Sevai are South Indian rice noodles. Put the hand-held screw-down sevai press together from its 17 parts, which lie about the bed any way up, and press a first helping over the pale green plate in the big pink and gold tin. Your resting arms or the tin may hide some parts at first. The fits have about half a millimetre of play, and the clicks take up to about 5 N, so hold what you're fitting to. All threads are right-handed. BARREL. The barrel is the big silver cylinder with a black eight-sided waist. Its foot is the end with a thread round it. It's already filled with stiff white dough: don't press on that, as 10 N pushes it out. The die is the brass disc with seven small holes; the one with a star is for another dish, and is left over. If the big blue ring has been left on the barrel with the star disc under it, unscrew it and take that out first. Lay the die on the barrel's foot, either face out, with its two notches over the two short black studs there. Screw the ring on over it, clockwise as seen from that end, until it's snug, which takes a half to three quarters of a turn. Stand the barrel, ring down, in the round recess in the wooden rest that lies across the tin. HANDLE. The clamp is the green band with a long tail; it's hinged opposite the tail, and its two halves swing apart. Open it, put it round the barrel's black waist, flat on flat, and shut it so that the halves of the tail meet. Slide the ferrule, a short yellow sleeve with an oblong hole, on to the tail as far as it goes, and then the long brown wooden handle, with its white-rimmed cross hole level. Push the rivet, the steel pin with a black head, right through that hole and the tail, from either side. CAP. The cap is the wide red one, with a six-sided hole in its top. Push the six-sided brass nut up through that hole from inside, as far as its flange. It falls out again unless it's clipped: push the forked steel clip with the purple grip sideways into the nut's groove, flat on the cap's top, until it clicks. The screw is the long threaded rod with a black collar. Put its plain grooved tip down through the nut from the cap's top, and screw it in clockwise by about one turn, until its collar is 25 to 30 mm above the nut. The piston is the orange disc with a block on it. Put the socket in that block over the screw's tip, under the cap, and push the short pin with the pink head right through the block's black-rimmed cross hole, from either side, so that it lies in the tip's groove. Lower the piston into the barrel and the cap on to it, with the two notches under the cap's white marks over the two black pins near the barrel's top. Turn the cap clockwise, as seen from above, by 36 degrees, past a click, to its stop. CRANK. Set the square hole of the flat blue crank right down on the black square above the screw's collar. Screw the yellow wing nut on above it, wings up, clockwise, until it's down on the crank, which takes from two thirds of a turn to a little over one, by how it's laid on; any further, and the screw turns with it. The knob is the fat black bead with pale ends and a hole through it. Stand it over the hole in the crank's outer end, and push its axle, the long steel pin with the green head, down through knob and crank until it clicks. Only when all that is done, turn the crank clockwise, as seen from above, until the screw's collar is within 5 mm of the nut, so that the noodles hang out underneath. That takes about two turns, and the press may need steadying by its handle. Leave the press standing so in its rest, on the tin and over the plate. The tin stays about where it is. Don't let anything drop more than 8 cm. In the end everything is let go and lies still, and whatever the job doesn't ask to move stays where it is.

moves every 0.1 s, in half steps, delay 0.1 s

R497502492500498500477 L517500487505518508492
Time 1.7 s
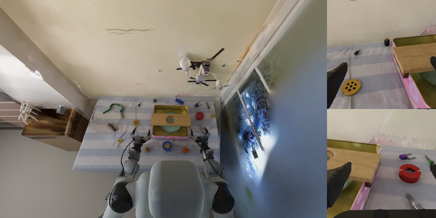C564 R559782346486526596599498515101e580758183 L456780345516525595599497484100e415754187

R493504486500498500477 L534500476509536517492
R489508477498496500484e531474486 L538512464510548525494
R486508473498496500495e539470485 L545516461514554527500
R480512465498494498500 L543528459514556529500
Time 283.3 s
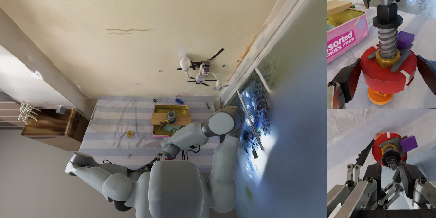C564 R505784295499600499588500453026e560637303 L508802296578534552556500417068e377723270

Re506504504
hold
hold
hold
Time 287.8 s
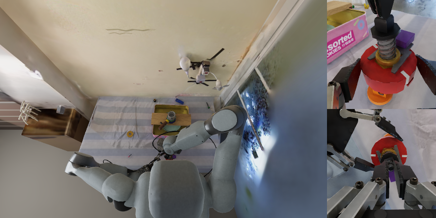C564 R505786295500600500542500591012e565642307 L508802296578534552556500417068e377723270

R506502498
R506502498
R506502500
R506502500
R506500500
R504500500
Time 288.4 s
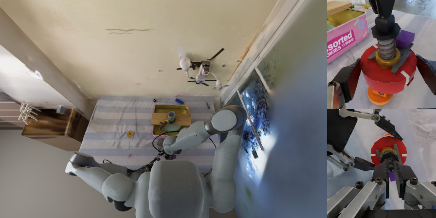C564 R505786295500600500542500591012e565641307 L508802296578534552556500417068e377723270

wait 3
R498500504 L498500504
R495500508 L495500508
R493500512e515518511 L493500510
R491500511e519524515 L491500511
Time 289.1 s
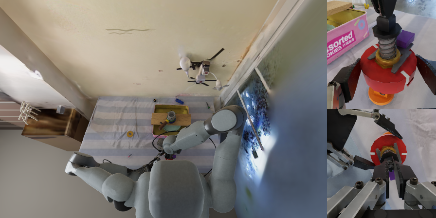C564 R505786295501600500541499591012e565642307 L507802297578534552555500417068e377722270

R491502511 L491500511
R491500513 L493500512
R493502510 L495502508
R494504506 L498504504
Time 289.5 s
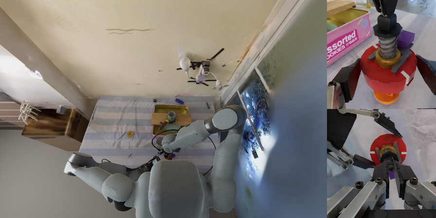C564 R504786297501600500541499591012e567645309 L506803299578534552556500417068e377721270

R496506504e511518511 L500506502
R496508502e511520513 L500506500
R496508502 L500506500
R496506502 L500506500
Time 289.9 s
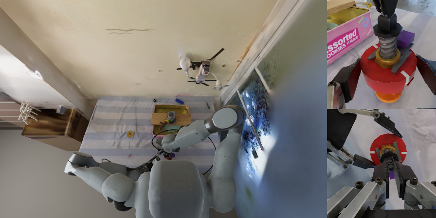C564 R504788297501600500541499591012e568647311 L506804299578534552555500417068e377722270

R498508502 L502506500
R498508502 L500506500
R498512502 L500510500
R496514502e507522512 L502512500
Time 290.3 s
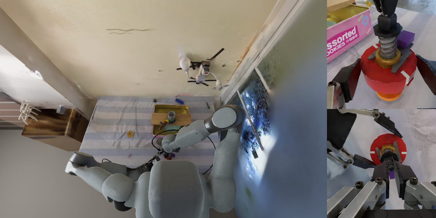C564 R504789297501600500541500591012e568649312 L506805299578534552556500417068e378723270

R498512502e509522513 L502510500e499510490
R496510502 L500508500e499508488
R496510502 L500510502
R496510504 L500510500
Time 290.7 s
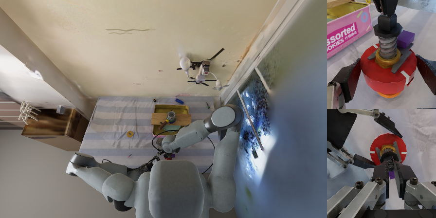C564 R504791297501600500541499591012e568652313 L506808299578534552556500417068e378724270

R498510502 L500508500
R496508502 L500506500
R498508502e507518509 L502506500
R498506502e510516507 L500504500
